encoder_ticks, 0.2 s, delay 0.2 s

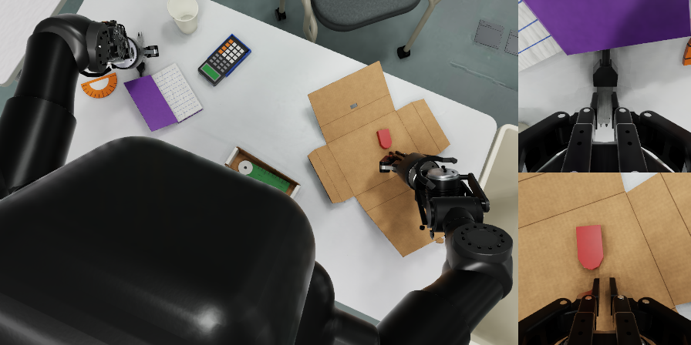R joints 53 -21 -17 39 92 -11 -13, 431 -273 20, 37 24 -90, 53 -85 -1, 13. L joints -74 16 80 -52 -13 0 -2, 393 446 16, 35 22 -91, -51 86 1, 16. Camera 89 -55 1047, 15 7 -99, 44 -90 0
2651,1811,1854,2489,3091,1920,1896,13,1205,2226,2957,1459,1896,2045,2023,16

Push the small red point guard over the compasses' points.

2642,1782,1859,2533,3080,1992,1907,33,1205,2226,2957,1459,1896,2045,2023,0
